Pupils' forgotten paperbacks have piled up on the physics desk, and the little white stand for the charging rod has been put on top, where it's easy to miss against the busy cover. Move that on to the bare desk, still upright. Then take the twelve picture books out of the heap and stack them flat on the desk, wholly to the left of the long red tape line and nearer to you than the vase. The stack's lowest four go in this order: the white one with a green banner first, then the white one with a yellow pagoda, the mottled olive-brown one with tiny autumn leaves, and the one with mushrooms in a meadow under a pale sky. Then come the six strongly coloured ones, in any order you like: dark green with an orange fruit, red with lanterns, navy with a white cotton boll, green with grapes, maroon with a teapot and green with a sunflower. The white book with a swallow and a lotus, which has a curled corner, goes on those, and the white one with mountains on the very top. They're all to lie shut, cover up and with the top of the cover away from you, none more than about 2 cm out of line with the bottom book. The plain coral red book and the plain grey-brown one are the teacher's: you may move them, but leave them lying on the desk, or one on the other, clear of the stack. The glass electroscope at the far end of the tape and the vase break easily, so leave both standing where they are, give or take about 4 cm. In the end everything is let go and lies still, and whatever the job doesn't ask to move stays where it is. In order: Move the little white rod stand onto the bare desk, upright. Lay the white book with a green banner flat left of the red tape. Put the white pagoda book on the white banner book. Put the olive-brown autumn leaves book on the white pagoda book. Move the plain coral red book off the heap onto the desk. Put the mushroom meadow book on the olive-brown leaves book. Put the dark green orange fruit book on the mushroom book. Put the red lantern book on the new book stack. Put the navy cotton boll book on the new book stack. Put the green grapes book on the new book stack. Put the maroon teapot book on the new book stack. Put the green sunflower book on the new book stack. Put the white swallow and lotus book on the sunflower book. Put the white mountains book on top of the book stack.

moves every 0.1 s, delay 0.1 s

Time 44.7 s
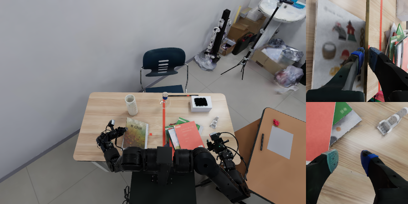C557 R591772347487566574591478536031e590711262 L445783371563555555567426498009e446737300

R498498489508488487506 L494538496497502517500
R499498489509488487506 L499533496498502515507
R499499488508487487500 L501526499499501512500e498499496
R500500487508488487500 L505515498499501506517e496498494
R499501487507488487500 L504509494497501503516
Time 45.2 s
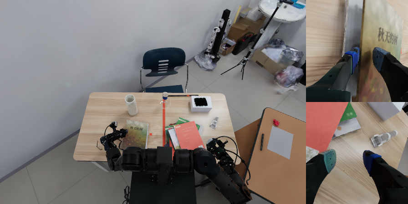C557 R589770343484557581572451549038e589708258 L444795371549568554582443497026e446738300

R499501487507487487505 L504502494498500502526
R498500487508487487505 L506497498500501501518
R499500487507487487506e493501493 L503495497499501500527
R499500487507488488500e492503493 L499495496498500500518e491494494
R501499489509489488500 L496484496499500500521e487492489
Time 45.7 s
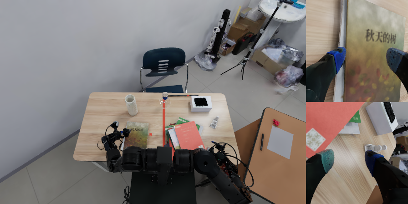C557 R588770337478550583546430555045e588706256 L445792371548568555582443498067e445737296

R500498490509488487500 L494476493498501501513
R500500488508487487505 L509475489498498496506
R499500487507487487505 L525480486498495492500
R499501487507488487505e494503495 L544490478498494487495
R499500487508487487500e492505495 L555495475498492483495
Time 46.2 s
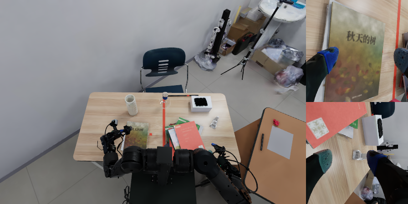C557 R587769332470544585518415550049e587706255 L449780369550565557578438502079e444736289

R501499489509488487500 L559498473497490482494
R501497492509488486500 L559497474498490482494
R499503492507490488500 L558496475498490481494e549504467
R498509491506492491500e487517498 L558496475497489481494e550499469
R495520493504495495505e483526500 L556495477497489482494
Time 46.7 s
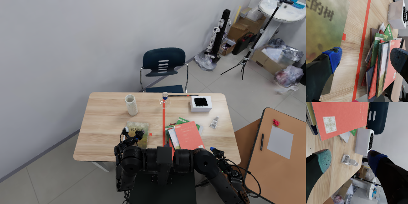C557 R585770326461541582486409538051e584709255 L478776357557548567552416516068e462738272

R494526497502500498505 L555495477497490482494
R495521500 L539498483498493487494
R496514500 L525500488498496492494e503490486
R499505501e491511501 L511501494498498497494e492494492
Re492508500 L506503494498501500494
